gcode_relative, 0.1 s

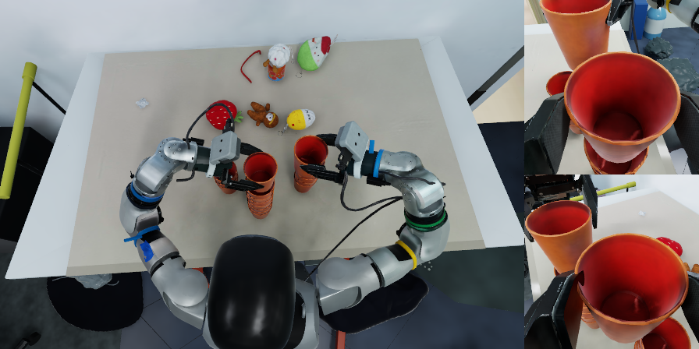R 258 -120 333, 43 83 -35, 89 -46 0, 67. L 237 -13 318, -12 -93 -35, -99 13 1, 66. Camera 2 1 872, 38 -3 -93, -9 -100 0

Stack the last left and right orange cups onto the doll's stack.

T1 G91 G1 X0.0 Y0.0 Z0.0 A0.0 B0.0 C0.0 S55.3
T2 G91 G1 X-0.3 Y0.3 Z-5.8 A0.0 B0.0 C0.0 S55.9
